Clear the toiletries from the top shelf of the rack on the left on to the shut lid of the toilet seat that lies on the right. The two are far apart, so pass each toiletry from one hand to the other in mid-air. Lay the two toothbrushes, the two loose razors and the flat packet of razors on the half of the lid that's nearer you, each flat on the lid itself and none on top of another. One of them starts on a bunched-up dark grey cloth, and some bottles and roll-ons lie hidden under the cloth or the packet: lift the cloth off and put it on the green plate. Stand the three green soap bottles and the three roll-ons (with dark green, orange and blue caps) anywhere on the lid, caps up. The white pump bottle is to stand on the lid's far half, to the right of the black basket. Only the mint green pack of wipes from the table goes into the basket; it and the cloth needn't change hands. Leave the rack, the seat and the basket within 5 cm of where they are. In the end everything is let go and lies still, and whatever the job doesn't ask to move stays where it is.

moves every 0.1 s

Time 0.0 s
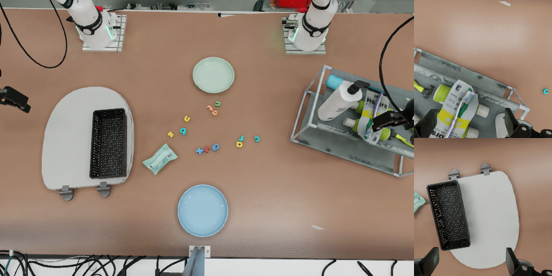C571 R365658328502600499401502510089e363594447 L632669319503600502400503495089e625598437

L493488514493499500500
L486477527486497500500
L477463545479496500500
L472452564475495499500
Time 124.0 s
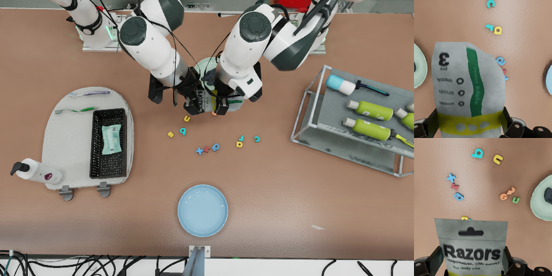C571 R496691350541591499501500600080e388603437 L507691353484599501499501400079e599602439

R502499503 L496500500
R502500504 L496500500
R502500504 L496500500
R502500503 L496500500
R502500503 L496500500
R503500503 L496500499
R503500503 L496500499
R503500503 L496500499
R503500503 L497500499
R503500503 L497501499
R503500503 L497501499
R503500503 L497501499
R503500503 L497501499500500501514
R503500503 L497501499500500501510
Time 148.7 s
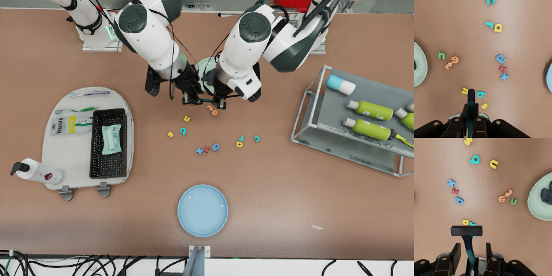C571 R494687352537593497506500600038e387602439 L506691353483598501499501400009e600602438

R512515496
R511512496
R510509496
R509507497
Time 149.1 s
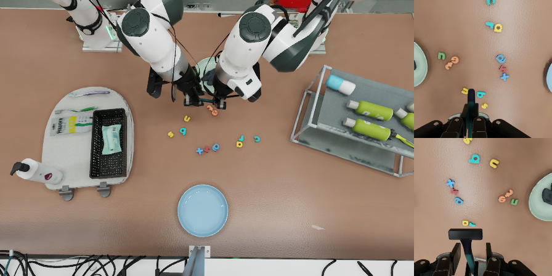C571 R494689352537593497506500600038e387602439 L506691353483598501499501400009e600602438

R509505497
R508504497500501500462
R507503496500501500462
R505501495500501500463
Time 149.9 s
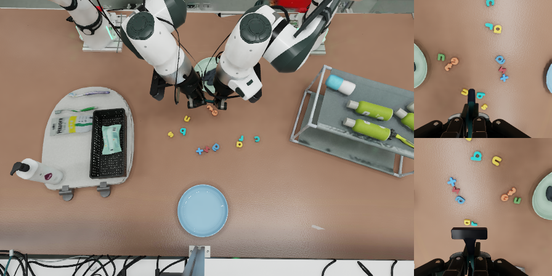C571 R496691351537593497507501600010e389604437 L507691352483599501498501400010e600602438

R501499503 L497499501
R501499503 L497499501
R501499503 L497499501
R501499503 L498499501
R501499503 L498499500
R501499502 L498500500
R501499502 L498500500
R501499502 L498500500
R502499502 L498500500
R501499502 L498500500
R501499502 L498500500
R501499502 L498499500
R501499502 L498500500
R501499502 L498499500
R501499502 L498499500
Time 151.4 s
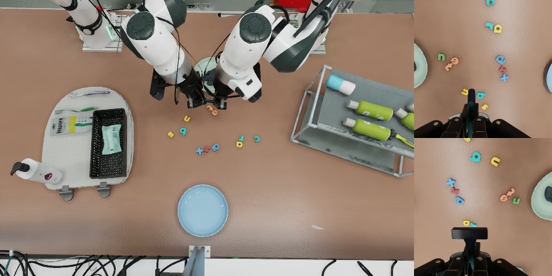C571 R496691351537593497507500600010e389604437 L507691353483599501498501400010e600602438

R501499502 L498499500
R501499502 L498499500
R501499502 L498499500500499500523
R501499502 L498499500500499500523
R501499502 L498499500500499500523
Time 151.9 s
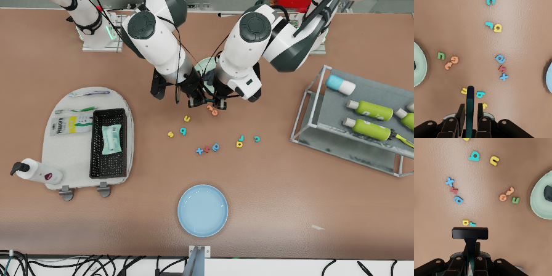C571 R497691352537593498507500600010e389604437 L506691353483598501499501400027e600602438

L500501501500500500512
R494500494 L503503500
R492500492 L504503499
R492500492 L504503499
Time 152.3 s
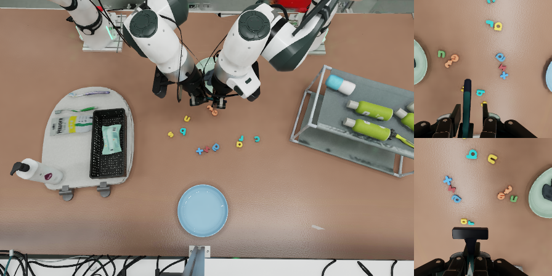C571 R498691352537593498508499600010e389604437 L505690353482598501500501400032e600602438

R494500494 L504503499
R497500497 L504503500
L503503500
L502502501
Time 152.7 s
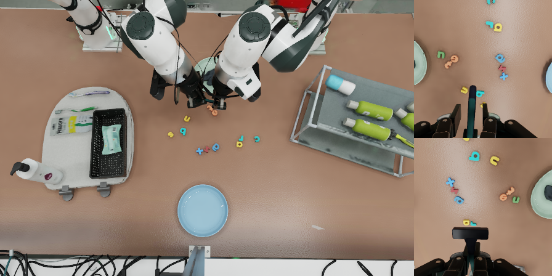C571 R497691351537593497508500600010e389604437 L506691352482598501500501400032e600603438

R492510502 L508488500
R483521503 L514473499500502499500
R481523503 L516470499
R471524505 L529472498500504499500
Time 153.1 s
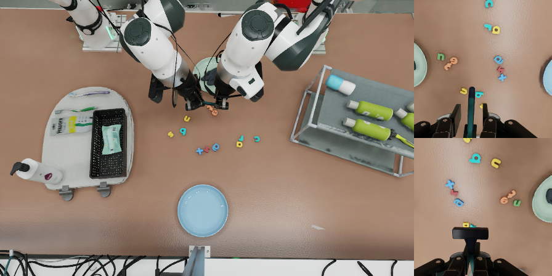C571 R494695351538592498507500600010e388603437 L508688351483599501499500400032e601602438

R465520509500499500491 L539479497500505499500
R459517512 L549486496501505499500
R465510512 L541492500501504499500
R463508514499499500491 L543495502501504499500
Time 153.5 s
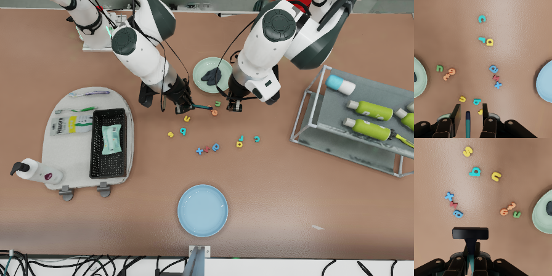C571 R485701351539592499506499600009e385602439 L519685347484599501495500400032e604600440

R462507516 L544497504501505499500
R458509517 L549497504501505499500
R465507514499499500491 L540496505501504499500
R464507515 L542495504500504499500
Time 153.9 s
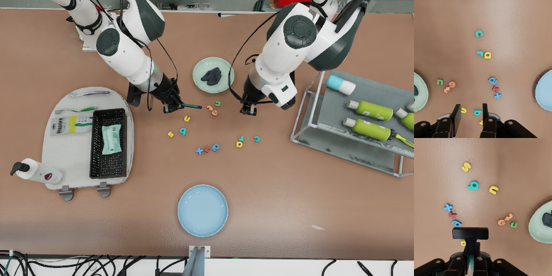C571 R475703353540592499505499600009e381598443 L530686345485599502491500400032e607598442

R463508515499499499491 L544495504500505499500
R459510516 L549496503500505499500
R466507514 L540495505501504499500
R464507514499499500491 L542495505501504499500
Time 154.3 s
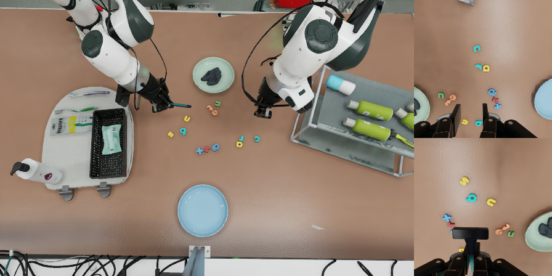C571 R465706355541591499504499600009e378596447 L542686343487599502487500401032e610597444

R464507515 L542495504501505499500
R459508516499498500491 L547496503501505499500
R466506513 L538496504501504500500
R465506513 L540496504500504500500
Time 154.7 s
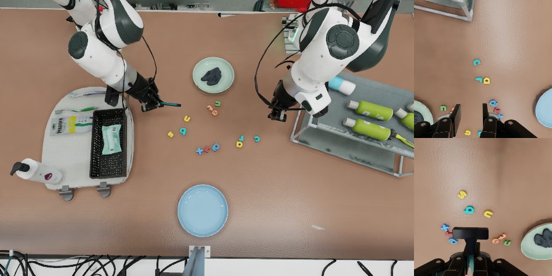C571 R456709357542591500503499600009e375595450 L553687341488599502483500401032e613596445

R464506514499499500491 L541495504500505500500
R460508515499499499491 L546496503500505499500
R467506513 L537495505500504499500
R465506513 L539495504501504499500
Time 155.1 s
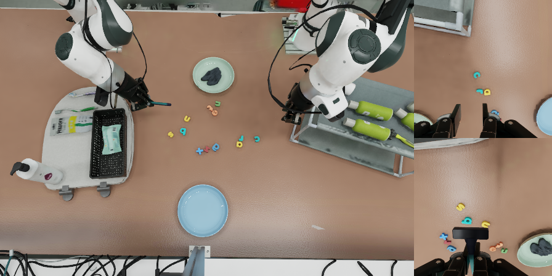C571 R446712359543590500502499600009e373593453 L565688339489599502479500402032e615595446

R465506514499499500491 L541495504500505499500
R461507515500498499491 L547496502500506499500
R468504513 L538495504500504499500
R466504514 L540495504500504499500
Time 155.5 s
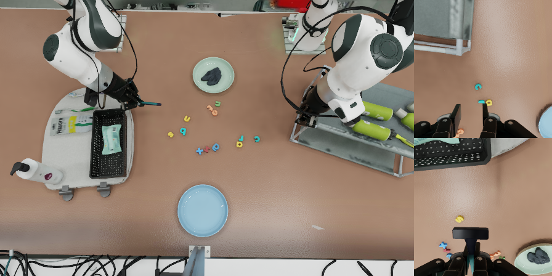C571 R436715361544590499501500600009e371592456 L576688337490599503476500403032e617595447

R466504516500498499491 L541495504500505498500
R463506518 L547496502500506498500
R470504516 L539496504500505498500
R468504517 L541496503500505498505
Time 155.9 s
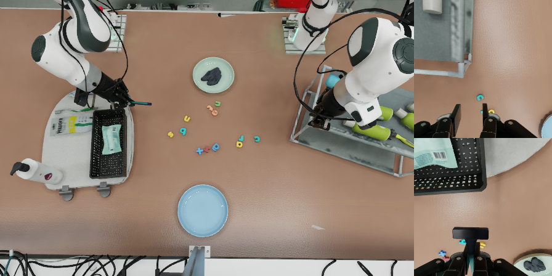C571 R426718363544590499500501600009e369592458 L587689335490599503472500404033e619594447

R468503517501498499491 L543496503500505498505
R463505518501498498491 L548496502500506497500
R471502515 L540496503500504497500
R469503515 L542496502500505497500
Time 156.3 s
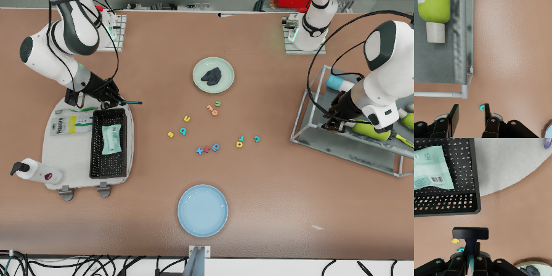C571 R416721365545589500499500600009e368591459 L598689333490599503468500405038e621594446

R469503516501498498491 L543497501500505496500
R465505517501498498491 L549497500500506496500
R472503515 L540497501500505496500
R470503515501498498491 L543498500500505496500
